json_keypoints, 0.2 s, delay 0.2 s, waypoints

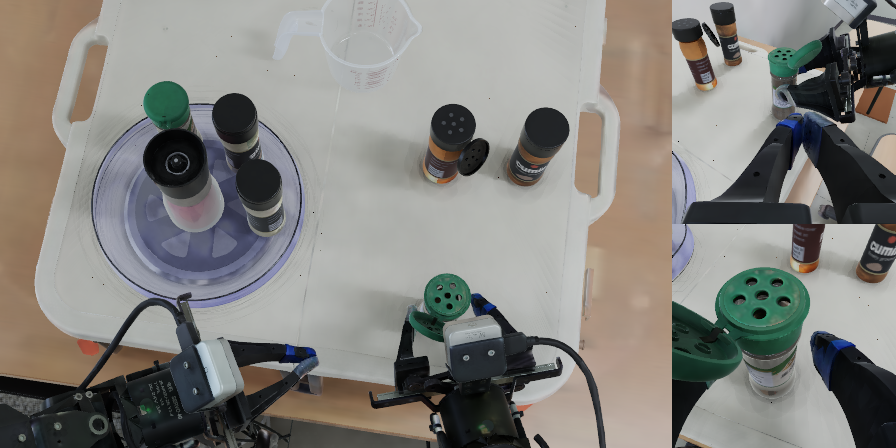R 255 -112 65, 88 30 -38, 33 -95 0, 51. L 178 -2 134, 49 -85 -20, -86 -50 1, 0. Camera 58 -42 911, 29 5 -96, 16 -99 0
{"right": {"points": [150.3, -148.1, 110.1, 243.8, -78.4, 64.8, 266.9, -145.4, 64.8]}, "left": {"points": [119.0, 99.9, 158.4, 169.2, -6.9, 134.4, 186.5, 3.2, 134.3]}}

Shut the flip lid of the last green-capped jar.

{"right": {"points": [159.0, -162.5, 111.0, 241.2, -80.4, 64.4, 273.9, -143.5, 65.0]}, "left": {"points": [123.7, 70.3, 134.7, 173.7, -36.3, 109.5, 191.0, -26.3, 109.5]}}
